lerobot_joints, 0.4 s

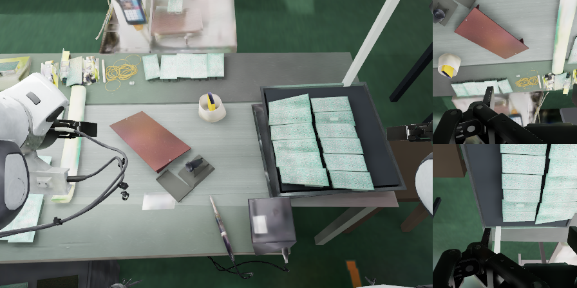R joints -6 -63 -4 -161 -2 127 -12, 350 -362 386, 48 -3 -88, -1 100 -4, 87. L joints -1 -63 10 -159 7 127 2, 356 356 398, 50 0 -87, 2 100 1, 87. Camera 9 53 951, 49 0 -87, -1 -100 0
{"right_j1.pos": -6.1, "right_j2.pos": -63.1, "right_j3.pos": -4.5, "right_j4.pos": -161.0, "right_j5.pos": -1.8, "right_j6.pos": 127.0, "right_j7.pos": -11.7, "right_grip.pos": 99, "left_j1.pos": -1.4, "left_j2.pos": -62.9, "left_j3.pos": 9.7, "left_j4.pos": -159.4, "left_j5.pos": 7.0, "left_j6.pos": 126.9, "left_j7.pos": 2.1, "left_grip.pos": 99}

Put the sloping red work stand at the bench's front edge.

{"right_j1.pos": -6.1, "right_j2.pos": -63.1, "right_j3.pos": -4.5, "right_j4.pos": -161.0, "right_j5.pos": -1.8, "right_j6.pos": 127.0, "right_j7.pos": -11.7, "right_grip.pos": 99, "left_j1.pos": -0.8, "left_j2.pos": -59.5, "left_j3.pos": 10.6, "left_j4.pos": -159.3, "left_j5.pos": 5.3, "left_j6.pos": 128.6, "left_j7.pos": -2.0, "left_grip.pos": 100}
